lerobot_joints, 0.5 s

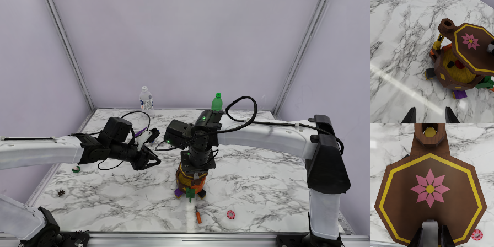R joints 66 114 103 -72 12 59, 196 -40 143, 25 3 -97, 11 -99 0, 16. L joints -40 81 44 -6 25 2, 247 105 133, 26 -74 -62, -83 -50 25, 34. Camera -174 1 659, 77 -1 -64, 0 -100 1
{"right_j1.pos": 66.4, "right_j2.pos": 113.8, "right_j3.pos": 102.6, "right_j4.pos": -71.8, "right_j5.pos": 12.3, "right_j6.pos": 59.0, "right_grip.pos": 17, "left_j1.pos": -39.6, "left_j2.pos": 80.8, "left_j3.pos": 43.9, "left_j4.pos": -5.7, "left_j5.pos": 24.8, "left_j6.pos": 1.7, "left_grip.pos": 36}

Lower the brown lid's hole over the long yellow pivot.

{"right_j1.pos": 66.6, "right_j2.pos": 113.4, "right_j3.pos": 98.5, "right_j4.pos": -67.4, "right_j5.pos": 12.3, "right_j6.pos": 59.0, "right_grip.pos": 0, "left_j1.pos": -39.6, "left_j2.pos": 80.8, "left_j3.pos": 43.9, "left_j4.pos": -5.7, "left_j5.pos": 24.8, "left_j6.pos": 1.7, "left_grip.pos": 36}
